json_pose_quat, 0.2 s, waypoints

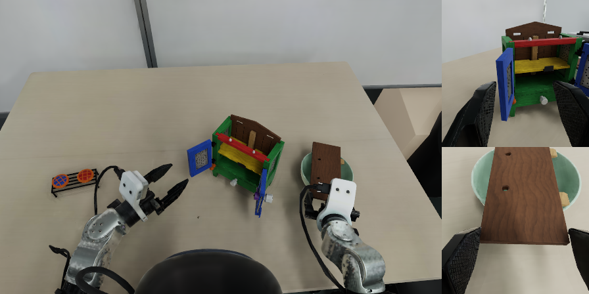R 349 -266 67, 83 -22 -51, -25 -97 0, 73. L 352 76 165, 69 -72 8, -72 -69 0, 49. Camera 19 2 671, 63 -3 -78, -2 -100 2
{"right": {"position": [0.349, -0.266, 0.067], "rotation": [0.063, 0.862, -0.112, 0.490], "gripper": 0.073}, "left": {"position": [0.352, 0.076, 0.165], "rotation": [0.290, 0.622, -0.265, 0.677], "gripper": 0.049}}

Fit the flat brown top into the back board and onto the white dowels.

{"right": {"position": [0.353, -0.265, 0.101], "rotation": [0.071, 0.860, -0.114, 0.493], "gripper": 0.033}, "left": {"rotation": [0.292, 0.621, -0.264, 0.677], "gripper": 0.050}}
